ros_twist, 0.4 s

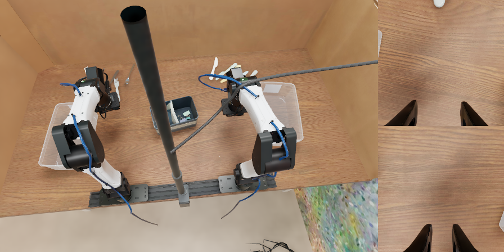R 268 -232 164, 16 0 -99, 0 -100 0, 19. L 361 285 150, 28 2 -96, 18 -98 3, 39. Camera -188 -23 965, 46 -2 -89, -9 -100 -2

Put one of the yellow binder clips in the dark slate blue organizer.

right_twist: {linear: {x: 0.000, y: 0.000, z: 0.000}, angular: {x: 0.00, y: 0.00, z: 0.00}}
right_gripper: {position: 0.019}
left_twist: {linear: {x: 0.005, y: 0.146, z: 0.000}, angular: {x: 0.04, y: -0.07, z: -0.02}}
left_gripper: {position: 0.039}
